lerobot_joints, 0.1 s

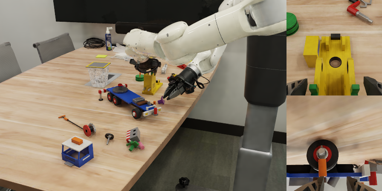R joints -21 -32 -32 -114 -120 9 13, 355 -29 71, 49 71 -50, -82 57 0, 17. L joints 24 -89 -11 -46 -33 23 -47, 493 -198 109, 1 -71 -70, -100 -1 0, 54. Camera 47 1043 529, 33 -86 -38, -93 -36 -1
{"right_j1.pos": -21.0, "right_j2.pos": -32.0, "right_j3.pos": -31.9, "right_j4.pos": -114.1, "right_j5.pos": -120.3, "right_j6.pos": 8.6, "right_j7.pos": 13.3, "right_grip.pos": 19, "left_j1.pos": 24.1, "left_j2.pos": -89.2, "left_j3.pos": -11.3, "left_j4.pos": -46.1, "left_j5.pos": -32.8, "left_j6.pos": 22.5, "left_j7.pos": -47.4, "left_grip.pos": 60}

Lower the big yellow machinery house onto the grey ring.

{"right_j1.pos": -21.0, "right_j2.pos": -32.0, "right_j3.pos": -31.9, "right_j4.pos": -114.1, "right_j5.pos": -120.3, "right_j6.pos": 8.6, "right_j7.pos": 13.3, "right_grip.pos": 18, "left_j1.pos": 24.6, "left_j2.pos": -93.2, "left_j3.pos": -10.6, "left_j4.pos": -40.2, "left_j5.pos": -32.2, "left_j6.pos": 20.3, "left_j7.pos": -47.3, "left_grip.pos": 59}
